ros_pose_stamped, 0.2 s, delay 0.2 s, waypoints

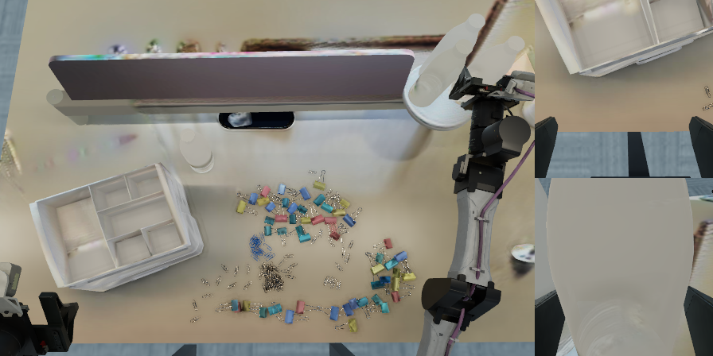R 742 -486 252, 98 -17 11, -17 -99 -1, 77. L 264 349 359, 65 -1 -76, -1 -100 1, 87. Camera 316 -3 1002, 24 -1 -97, 0 -100 1
right_pose: {position: {x: 0.7415, y: -0.4860, z: 0.2519}, orientation: {x: 0.666, y: -0.060, z: 0.741, w: 0.061}}
right_gripper: {position: 0.0768}
left_pose: {position: {x: 0.2638, y: 0.3493, z: 0.3589}, orientation: {x: 0.937, y: -0.001, z: 0.349, w: 0.004}}
left_gripper: {position: 0.0867}

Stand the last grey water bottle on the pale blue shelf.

right_pose: {position: {x: 0.7420, y: -0.4860, z: 0.2480}, orientation: {x: 0.669, y: -0.062, z: 0.738, w: 0.060}}
right_gripper: {position: 0.0764}
left_pose: {position: {x: 0.2631, y: 0.3492, z: 0.3588}, orientation: {x: 0.936, y: -0.004, z: 0.353, w: 0.005}}
